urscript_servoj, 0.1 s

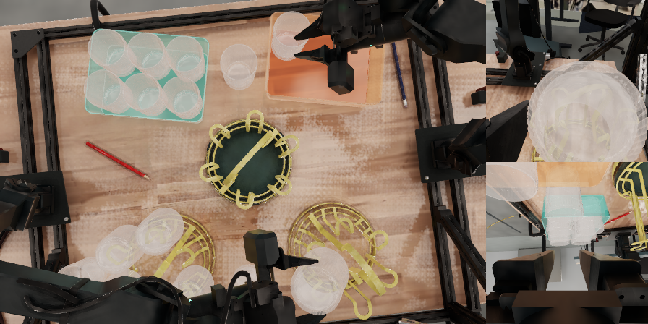R joints -47 84 55 -15 -33 -23, 222 -126 190, 8 81 -58, -99 13 5, 29. L joints -18 106 93 -8 -23 -11, -170 -77 302, 1 -94 -35, -100 -2 2, 71. Camera 0 9 799, 4 -1 -100, -11 -99 1
servoj([-0.8174, 1.4576, 0.9622, -0.2532, -0.5794, -0.4053]) # right
rq_move(162) # right
servoj([-0.3147, 1.8534, 1.6167, -0.1404, -0.4070, -0.1896]) # left
rq_move(29) # left

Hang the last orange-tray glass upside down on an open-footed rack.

servoj([-0.8125, 1.5632, 1.0917, -0.4185, -0.4947, -0.4658]) # right
rq_move(160) # right
servoj([-0.3360, 1.9516, 1.8393, -0.4002, -0.3969, -0.2619]) # left
rq_move(72) # left
